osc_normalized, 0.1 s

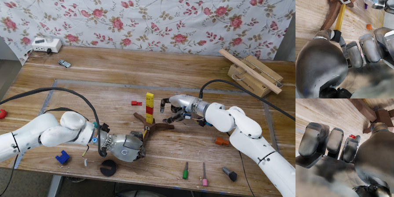R 549 -70 89, -13 69 -71, -98 -20 -2, 33, tips 30 -137 246, 30 -180 245, 29 -143 144, 51 -138 138, 63 -148 117. L 419 25 62, 63 -33 -70, -36 -93 10, 13, tips -39 158 226, -39 181 227, -14 157 133, 6 159 130, 23 168 117. Camera 36 -36 891, 60 4 -80, 6 -100 0

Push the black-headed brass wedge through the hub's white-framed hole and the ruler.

[-0.011, 0.004, -0.051, 0.000, 0.000, 0.000, 0.26, 0.000, 0.000, 0.000, 0.000, 0.000, 0.000, 0.000, 0.000, 0.000, 0.000, 0.000, 0.000, 0.000, 0.000, 0.000, 0.000, 0.000, 0.000, 0.000, 0.000, 0.000, 1.00, 0.000, 0.000, 0.000, 0.000, 0.000, 0.000, 0.000, 0.000, 0.000, 0.000, 0.000, 0.000, 0.000, 0.000, 0.000]
